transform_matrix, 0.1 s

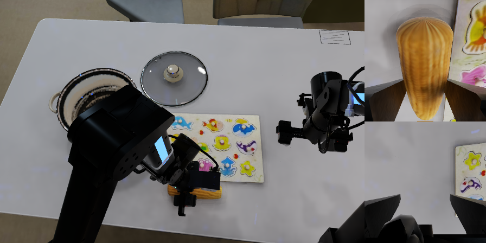R 287 -278 131, 2 0 -100, 18 98 0, 83. L 205 11 28, -4 -34 -94, 99 -12 0, 47. Camera -1 0 850, 46 5 -89, -1 -100 -6
right matrix: -0.983 0.184 0.016 0.287 0.184 0.983 -0.003 -0.278 -0.016 0.000 -1.000 0.131; gripper: 0.083
left matrix: 0.114 0.993 -0.038 0.205 0.934 -0.120 -0.336 0.011 -0.338 0.003 -0.941 0.028; gripper: 0.047

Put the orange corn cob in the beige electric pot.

right matrix: -0.983 0.185 0.016 0.287 0.185 0.983 -0.003 -0.278 -0.016 0.000 -1.000 0.131; gripper: 0.084
left matrix: 0.114 0.993 -0.039 0.205 0.934 -0.120 -0.336 0.011 -0.338 0.002 -0.941 0.033; gripper: 0.034
